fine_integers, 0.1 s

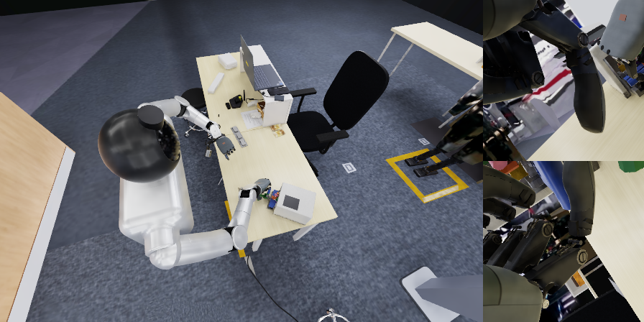R 448 -76 38, 33 -49 -80, 61 76 -21, 34, tips 22 90 51, 6 148 132, -22 87 78, -43 102 82, -63 120 75. L 327 215 106, 36 -22 -91, -3 97 -25, 39, tips 20 -58 60, 15 -142 139, -18 -101 59, -38 -117 63, -56 -130 67. Camera 177 -462 1081, 19 52 -83, 94 -34 0
44818,-7627,3840,7791,24731,-5315,3350,2177,8958,5054,642,14774,13165,-2236,8650,7817,-4322,10218,8151,-6278,11955,7540,32742,21484,10606,-1015,27538,-3409,3859,2000,-5848,6045,1525,-14174,13855,-1811,-10148,5879,-3753,-11735,6348,-5564,-12958,6719

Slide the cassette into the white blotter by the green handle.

44882,-7123,3530,7679,24816,-5128,3147,2179,8870,5093,642,14775,13166,-2236,8650,7814,-4322,10218,8151,-6278,11953,7535,32746,21490,10594,-1005,27539,-3407,4364,2010,-5886,6134,1517,-14097,13831,-1811,-10148,5876,-3753,-11735,6347,-5564,-12958,6719
